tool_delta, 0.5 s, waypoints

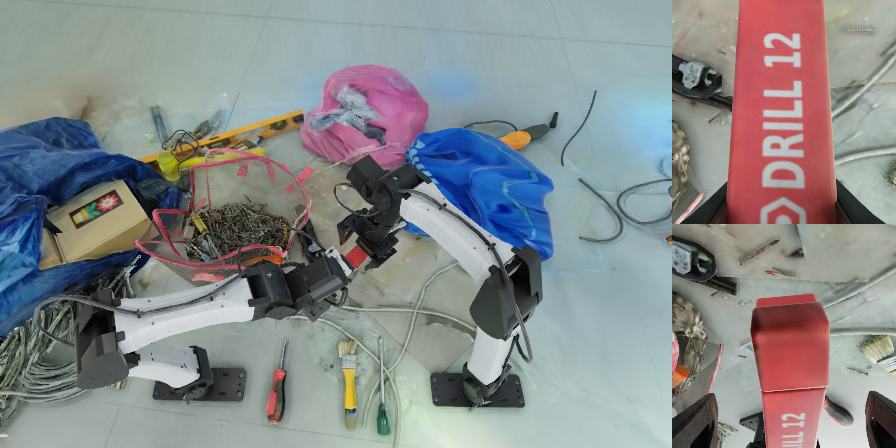R 44 774 399, -34 94 -10, 68 16 -72, 76. L -36 800 329, 25 85 46, 67 20 -72, 39. Camera 956, 0 85 52, 100 0 0

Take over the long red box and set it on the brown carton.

R505502497498502500501 L509501483498507499461
